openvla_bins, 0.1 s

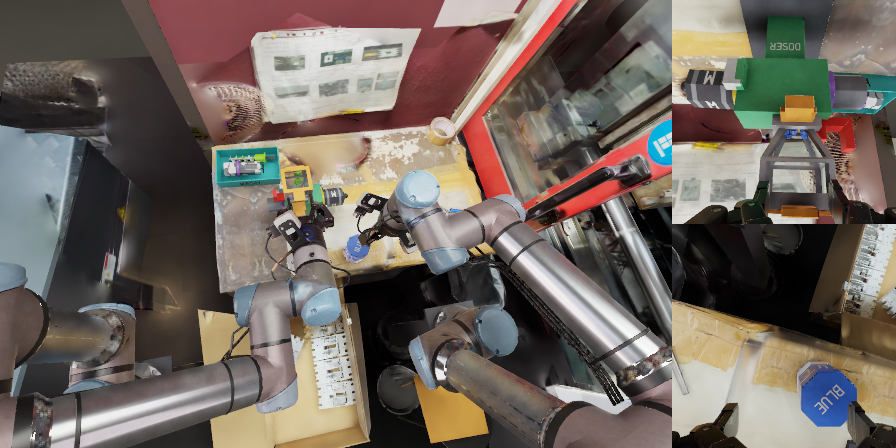R 125 34 881, -10 32 94, -90 37 -23, 88. L -91 -58 795, -21 -72 66, -98 15 -14, 51. Camera 982, 10 -34 -94

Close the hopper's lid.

128 128 128 128 128 128 255 130 134 122 128 128 128 146
